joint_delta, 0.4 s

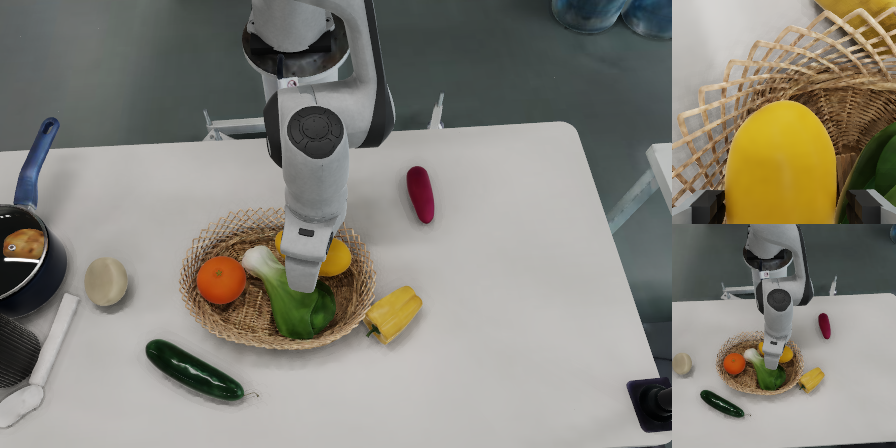R joints 5 29 -1 -129 -6 164 -21, 549 37 56, 10 -3 -99, 96 -26 10, 69. Camera 932 50 874, -46 2 -89, 5 100 0

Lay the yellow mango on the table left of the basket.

R509500495499500501505503
